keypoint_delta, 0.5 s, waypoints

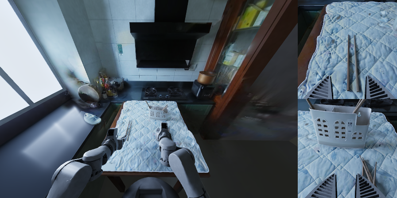R 108 596 443, 7 61 79, 100 -3 -6, 34. L -209 597 382, 0 67 75, 100 0 0, 60. Base. Camera 699, 0 55 84, 100 0 0

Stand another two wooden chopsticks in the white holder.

R509539422527536472531540445 L500500500504500500495500500
